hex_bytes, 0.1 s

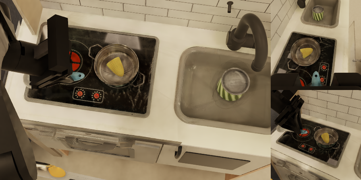R -140 799 275, 72 69 7, 9 1 -100, 16. Camera 876, 0 96 29, 100 0 0

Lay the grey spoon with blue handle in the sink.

8568338307D3809833FFB
